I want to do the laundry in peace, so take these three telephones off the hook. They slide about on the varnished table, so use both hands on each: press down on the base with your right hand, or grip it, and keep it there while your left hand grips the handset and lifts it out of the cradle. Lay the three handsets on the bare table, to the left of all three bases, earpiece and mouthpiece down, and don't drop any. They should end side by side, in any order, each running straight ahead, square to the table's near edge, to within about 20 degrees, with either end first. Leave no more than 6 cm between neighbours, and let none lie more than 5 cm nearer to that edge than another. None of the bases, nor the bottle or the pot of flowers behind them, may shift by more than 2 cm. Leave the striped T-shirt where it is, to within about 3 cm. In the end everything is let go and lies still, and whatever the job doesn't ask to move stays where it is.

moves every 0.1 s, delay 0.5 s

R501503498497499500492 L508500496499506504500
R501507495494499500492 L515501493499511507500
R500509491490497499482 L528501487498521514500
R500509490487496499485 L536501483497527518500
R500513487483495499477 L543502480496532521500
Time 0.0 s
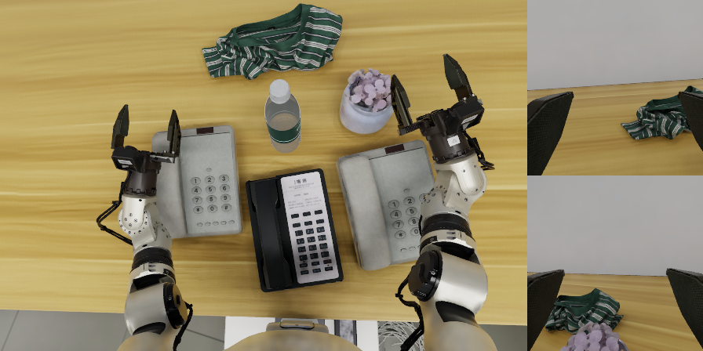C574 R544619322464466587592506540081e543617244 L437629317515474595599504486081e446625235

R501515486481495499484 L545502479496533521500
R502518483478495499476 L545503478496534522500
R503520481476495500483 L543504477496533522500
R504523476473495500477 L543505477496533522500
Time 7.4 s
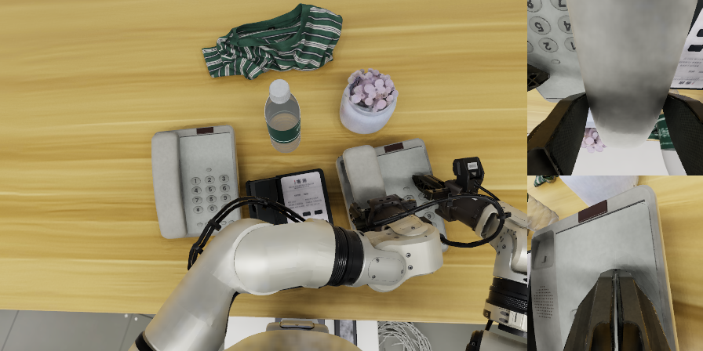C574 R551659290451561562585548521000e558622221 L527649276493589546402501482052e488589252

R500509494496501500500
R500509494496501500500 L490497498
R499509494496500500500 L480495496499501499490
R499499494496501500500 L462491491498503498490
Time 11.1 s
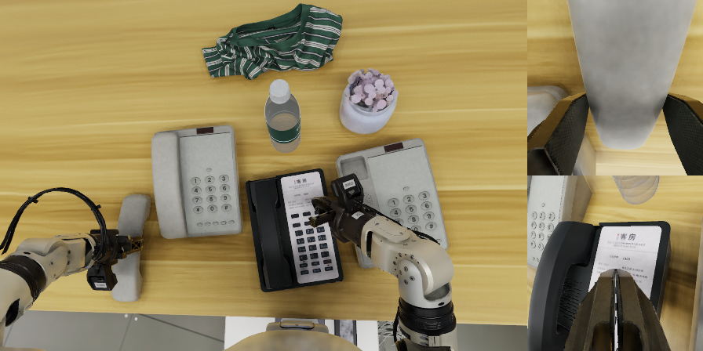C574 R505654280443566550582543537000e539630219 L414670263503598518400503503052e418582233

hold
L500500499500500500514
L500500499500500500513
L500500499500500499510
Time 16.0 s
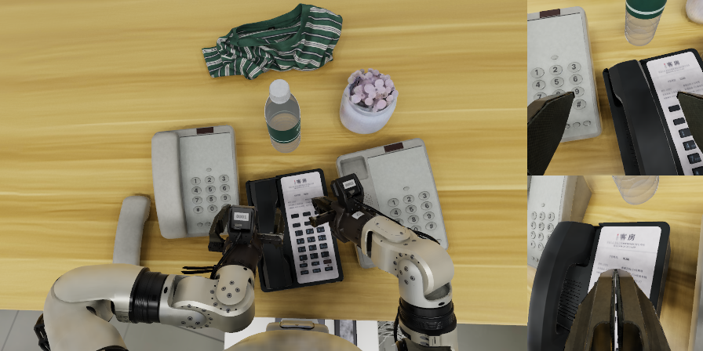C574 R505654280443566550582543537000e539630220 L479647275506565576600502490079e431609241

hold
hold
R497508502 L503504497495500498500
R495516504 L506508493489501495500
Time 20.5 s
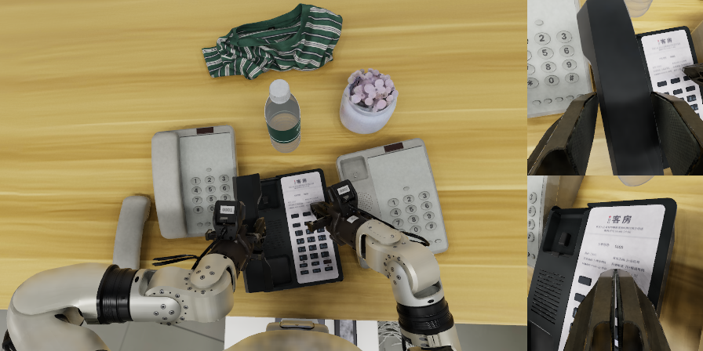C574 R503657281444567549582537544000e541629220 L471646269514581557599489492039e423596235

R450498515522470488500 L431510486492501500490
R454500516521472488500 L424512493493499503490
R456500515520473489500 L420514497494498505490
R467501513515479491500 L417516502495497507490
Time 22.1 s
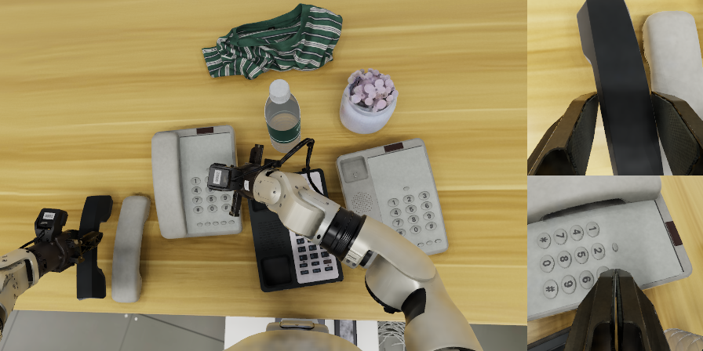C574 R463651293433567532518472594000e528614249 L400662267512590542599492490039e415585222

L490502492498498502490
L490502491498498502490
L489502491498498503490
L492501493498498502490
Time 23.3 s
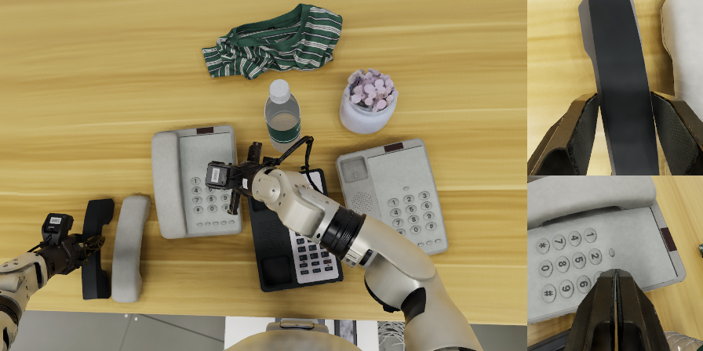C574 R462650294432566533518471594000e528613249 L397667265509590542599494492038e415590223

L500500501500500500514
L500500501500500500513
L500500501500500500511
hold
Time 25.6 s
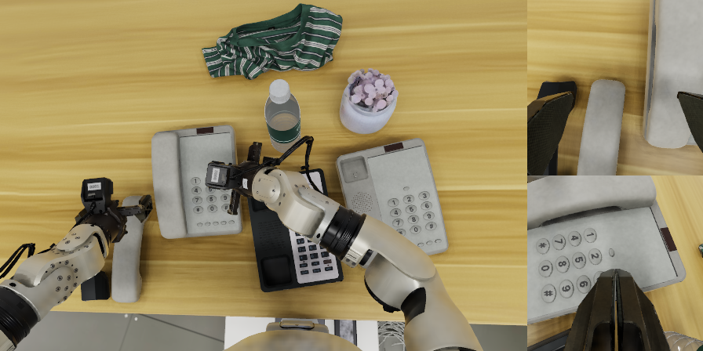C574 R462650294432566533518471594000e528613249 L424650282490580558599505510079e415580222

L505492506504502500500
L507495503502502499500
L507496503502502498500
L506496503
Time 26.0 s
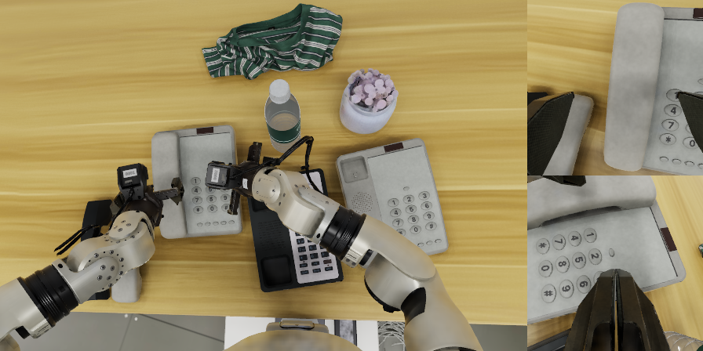C574 R462650294432566533518471594000e528613249 L434649288482576562598507519080e416588228

L505497502
L503499501
L502499501
hold
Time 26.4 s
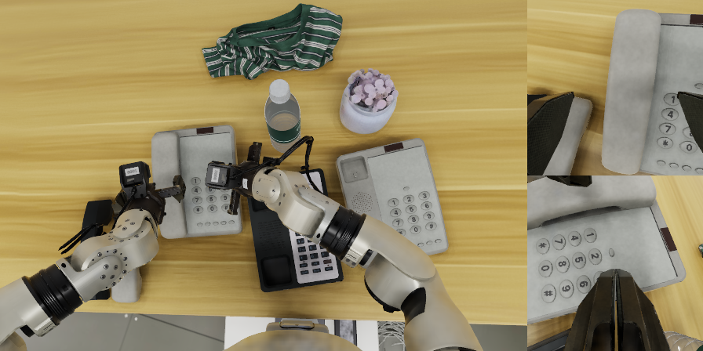C574 R462650294432566533518471594000e528613249 L435648289481575564598508519080e416589229

hold
hold
R497506501 L500506502
R494512501 L499512503
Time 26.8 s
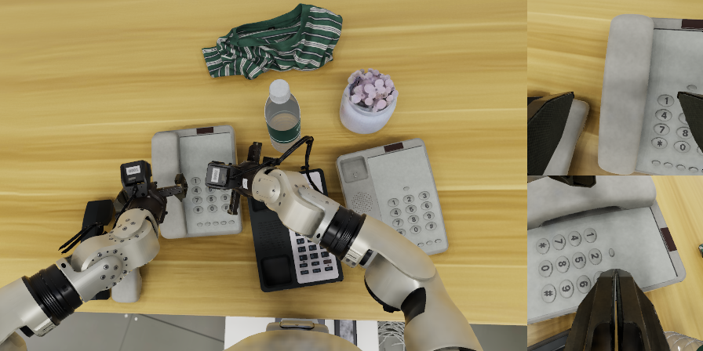C574 R462650294432566533518471594000e527613249 L436647289483574565598506519080e416590229

R495519501 L496519504
R497522500 L494523504499500501500
R501523498 L494524504
R505523497 L494524503
R506519496 L495520502
R505516495 L495515501
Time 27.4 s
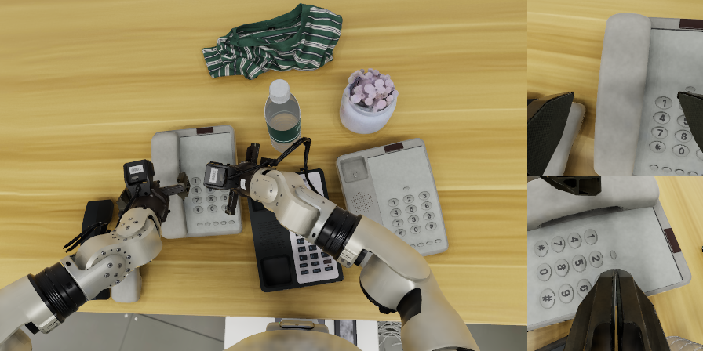C574 R461652294432565533518472594000e526614248 L436650290484574565598505518080e417591229

R503511496 L496508501500500501460e501509497
R503510496 L497504499500500501460e500506496
R504510496 L498500501500501501460
R505510496498501497500 L499498503501501501460
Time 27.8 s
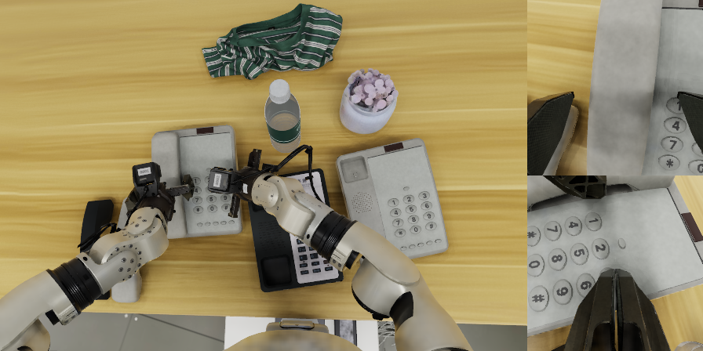C574 R461659294432565533519471594000e524615247 L436658291484575565598505518080e418596231

R505510496498501497500 L499498502501500500460
R505510496498500497500 L499498502501500500460
R505509496498500497500 L500490502
R505509497 L500482501
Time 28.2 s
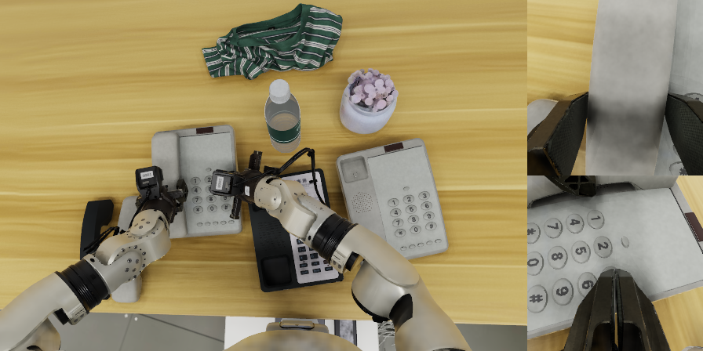C574 R461659294430563534518470594000e524616246 L435661291484575564598506518053e419599230

R504508497 L501472500
R505508497 L501467499
R504507497 L502471499
R504507497 L503478499
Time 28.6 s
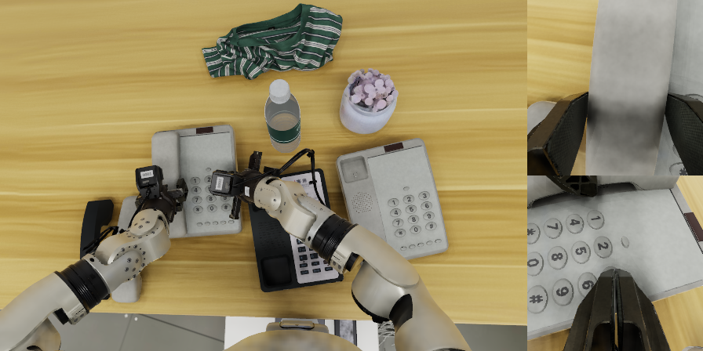C574 R461659294430562535519469593000e524616246 L435661291484575565598506517053e419598230

R505508497 L502489499e499498497
R504507497 L500495500e499502497
R504507498 L499498501
R504507498 L499497502
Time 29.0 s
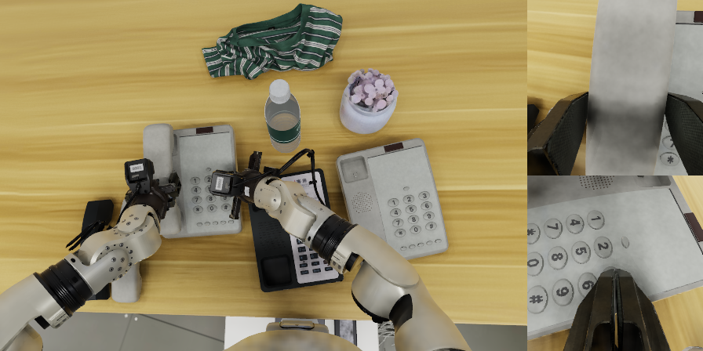C574 R461659294430562535519469593000e524616246 L434652292484574565598506517053e417594229

R504507498
R503506497
R503506497
R503506497
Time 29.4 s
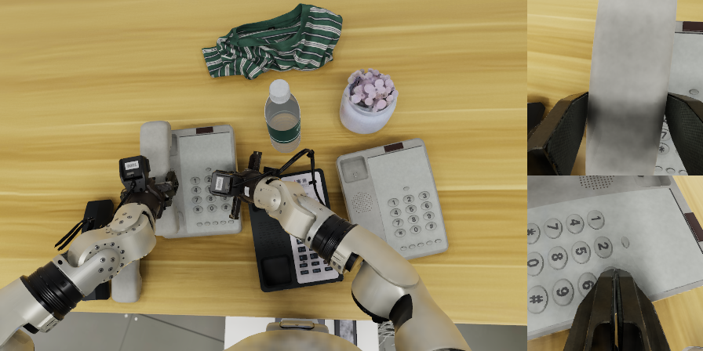C574 R461659294430562535519469593000e524616246 L435648291485575564598506517053e416592228

R504506497
R504506497
R504507497
R504507497
R504507498
R504497498498500498514 L492500496498500500490
R505487498498500498505 L484501491496500500490
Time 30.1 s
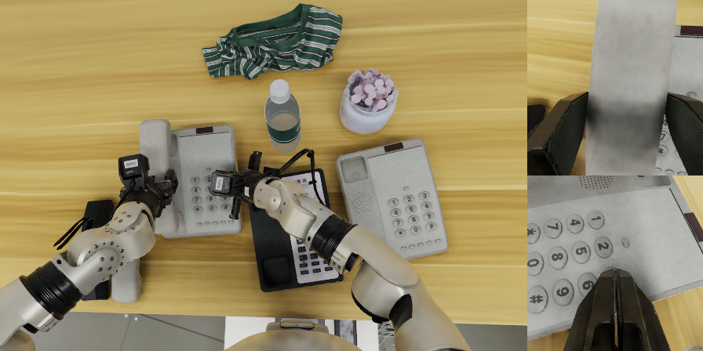C574 R460659294430563535519469593000e524616246 L435647292485575565598506517053e416592228

R505475494498500499507 L467503482491500500490
R503464494500500502505 L457504475487501499490
R500461492501499505520 L445506469485501498490
R502466492501499504516 L442508465484501497490
R505470492502499504524 L438511463486501498490
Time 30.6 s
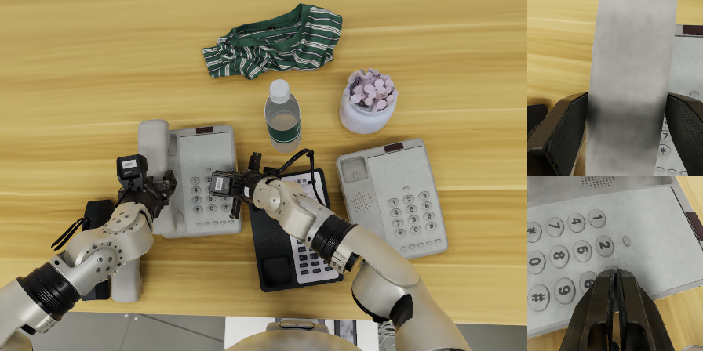C574 R461660293432565534518470594005e525616246 L433647291484575564598507517053e416590227

R506473492502499504517 L434512463488501499490
R506473491502498504524 L432514464492501500490
R509474493501499504516 L429513464495500500490
R512474492501499504522 L435513468
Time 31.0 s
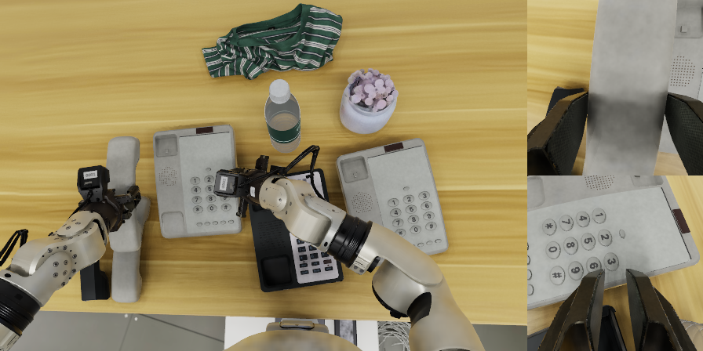C574 R466652290434568533518472594024e532616247 L414648281485584552599509514053e415581221

R515475492501499504515 L441511472498500501490
R522475492502499504518 L457517479
R528476493502499504511 L468523482498499503490
R524480495502499504506 L482525489499499503490
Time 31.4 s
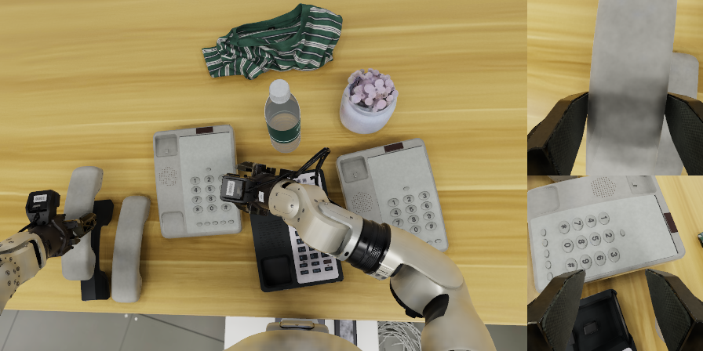C574 R470646287434568533517472594051e537615247 L395652271488589543599508511053e415580219

R517482497503498504500 L487523491498498504490
R507486500503498504500 L489516493498498504490
R500488502503499504500 L491512495499499503490
R495489503503499504500 L491505494499499503490
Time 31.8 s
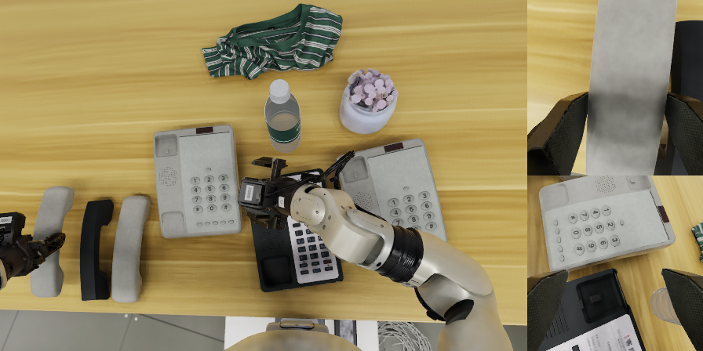C574 R481641284434568532518473595078e545615245 L379661265491590543599506509053e415591222

R496490503503500503500 L490500493499499503490
R496491503503500503500 L493498494498499503490
R497491503503500503500 L492498493498499503490
R498493503 L496499495
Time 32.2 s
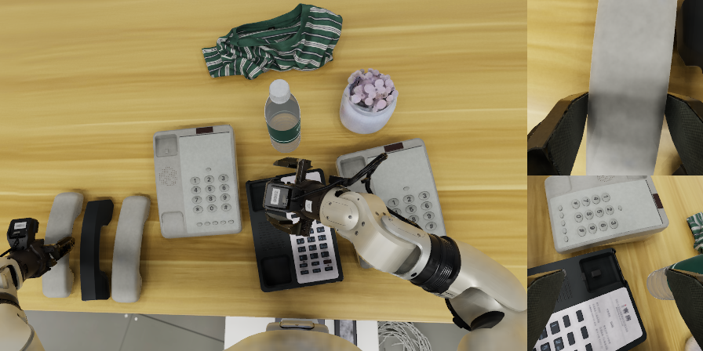C574 R486639282434568532517473595079e552614243 L379669264490590543599506510053e417599225

R498495502 L495500493
R499498501 L497500495
L497500496
L497499498
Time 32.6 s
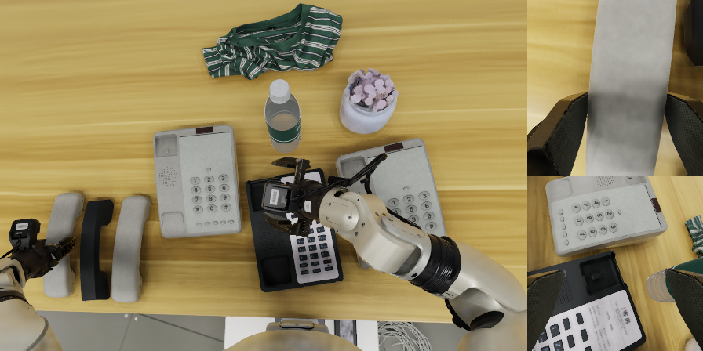C574 R485638282433567532518472594079e551614242 L378669264489590543599507509053e419602227

L498498499
hold
L502501501
hold
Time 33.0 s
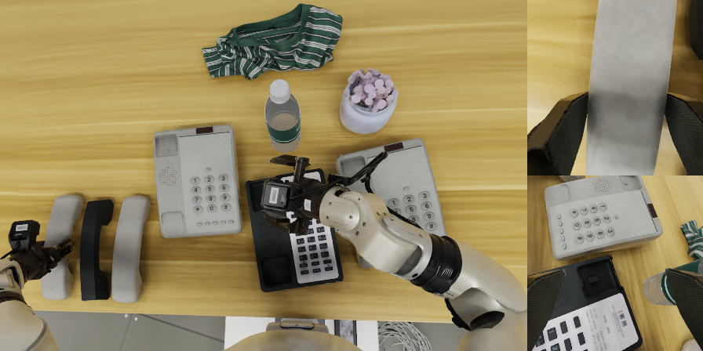C574 R485637283432565533518471594079e551614243 L377669263488590541599509509053e418601226

hold
L502501502
L502501502
L502501502
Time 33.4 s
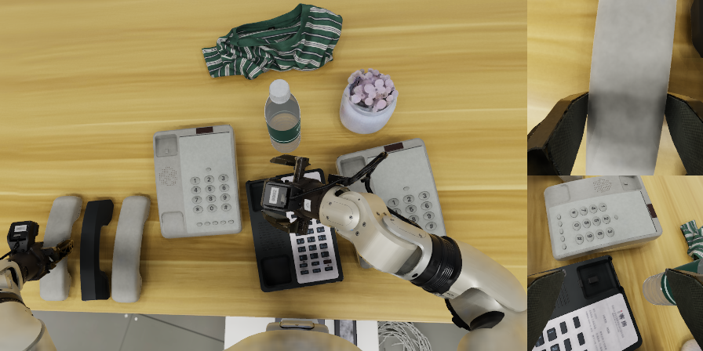C574 R485637283432565533518471594079e551614243 L377669262488590541599509509053e418601226

L501500501
hold
hold
hold
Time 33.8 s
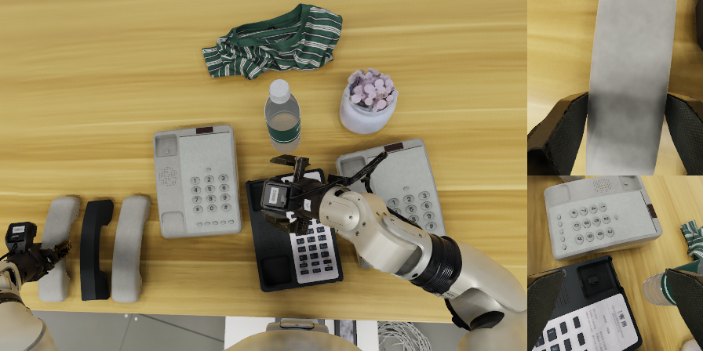C574 R485637283432565533518471594079e551614243 L376669262487590541599509510053e418601226

hold
L499499500500500500514
L499499500500500500513
L499499499500500500510
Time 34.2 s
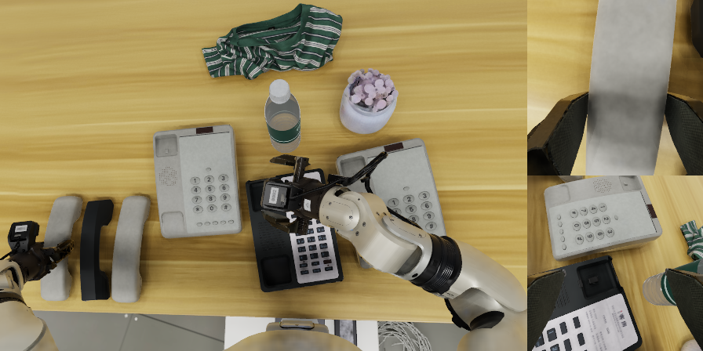C574 R485637283432565533518471594079e551614243 L377669262488590541599509509053e418601226

L502502499
L502502499
L500501498
L502491499
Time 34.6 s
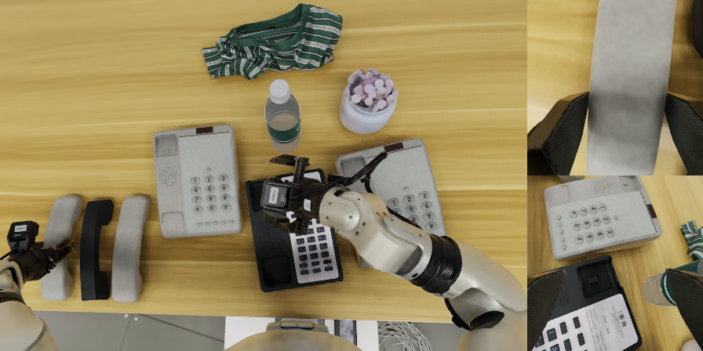C574 R485637283432565533518471594079e551614243 L377669263488590541599509510059e418601226

L504480500
L511462501502500499500
L522454506504500498500
L538457510508500497513
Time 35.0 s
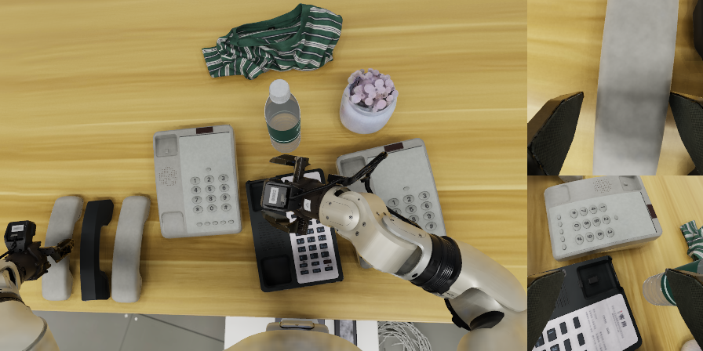C574 R485637283432565533518471594079e551614243 L376668263488590542599509510064e418600226

L550466514511501496513
L545477513511501495510
L535483513510501496500
L518493507506500497500
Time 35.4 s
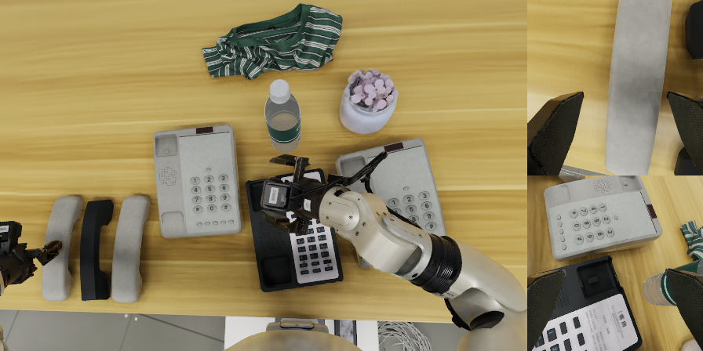C574 R485637283432565533518471594079e551614243 L376658261485590541599512510064e415589221

L508497503503500499500
L502499502
hold
L499498501
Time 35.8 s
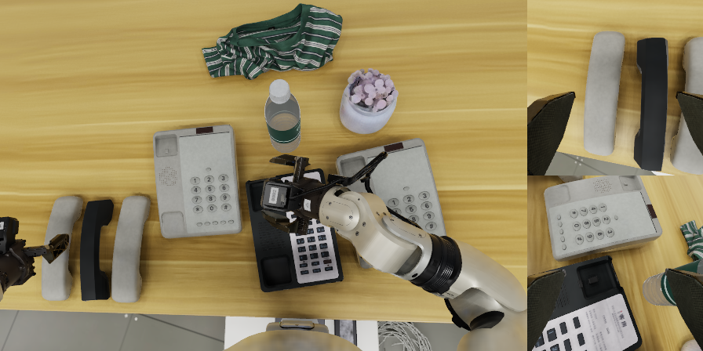C574 R485637283432565533518471594079e551614243 L388646264487586550599509510078e416572215

L498498501
L499498502
L499498502
hold
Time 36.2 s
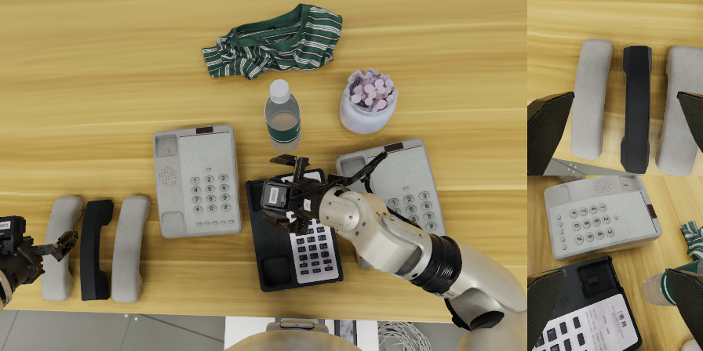C574 R485637283432565533518471594079e551614243 L392645265489584553599507510079e417570215

hold
hold
hold
hold
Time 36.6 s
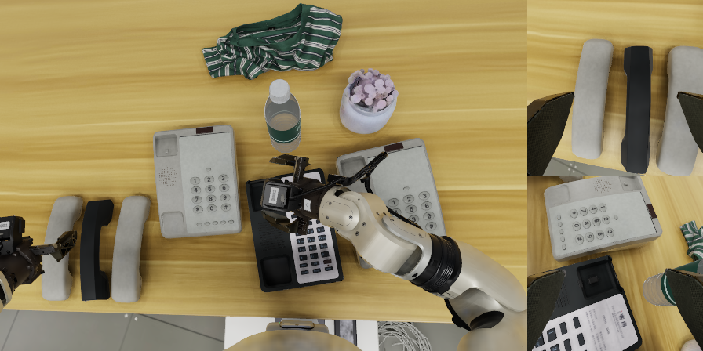C574 R485637283432565533518471594079e551614243 L392644265488584553599507511079e417570215

hold
hold
hold
hold
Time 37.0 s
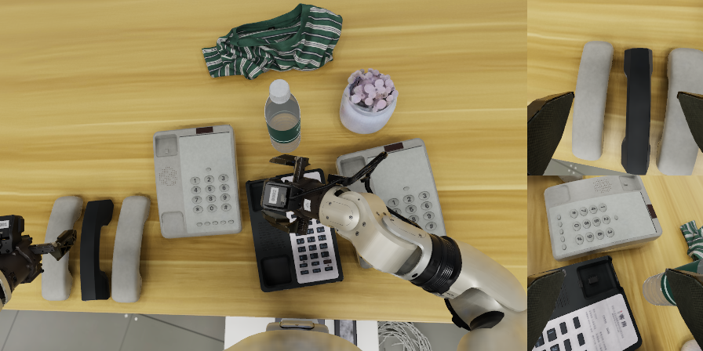C574 R485637283432565533518471594079e551614243 L391644265488584554599507511079e417570215

hold
hold
hold
hold
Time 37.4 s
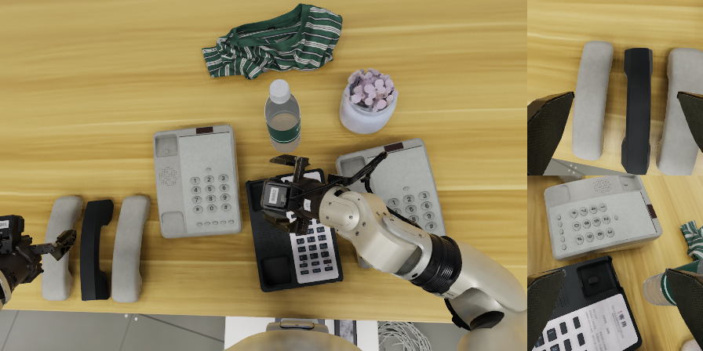C574 R485637283432565533518471594079e551614243 L391644265488584553599507511079e417570215

hold
hold
hold
hold
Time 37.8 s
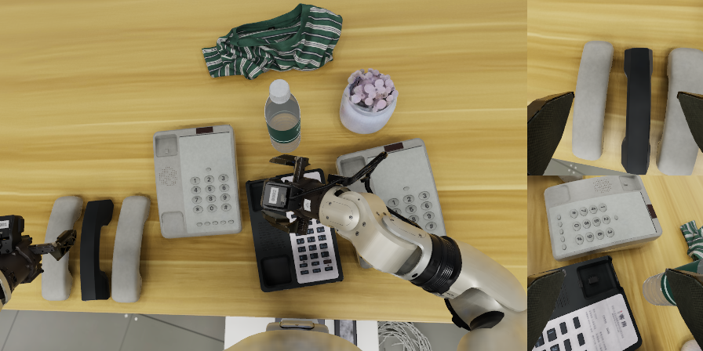C574 R485637283432565533518471594079e551614243 L391644265488584553599507511079e417570215

done
